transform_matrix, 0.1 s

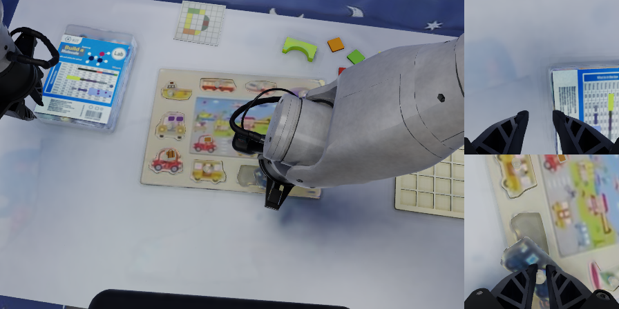R 317 -61 61, 16 11 -98, 96 -23 13, 10. L 379 333 104, 0 0 -100, 98 -18 0, 24. Camera 81 -4 794, 33 2 -94, 7 -100 0
right matrix: 0.214 0.964 0.159 0.317 0.967 -0.232 0.108 -0.061 0.141 0.131 -0.981 0.061; gripper: 0.010
left matrix: 0.183 0.983 0.004 0.379 0.983 -0.183 -0.001 0.333 0.000 0.004 -1.000 0.104; gripper: 0.024

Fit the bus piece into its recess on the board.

right matrix: 0.421 0.894 0.156 0.329 0.895 -0.437 0.092 -0.044 0.150 0.101 -0.983 0.052; gripper: 0.000
left matrix: 0.183 0.983 0.003 0.379 0.983 -0.183 -0.001 0.334 -0.001 0.004 -1.000 0.104
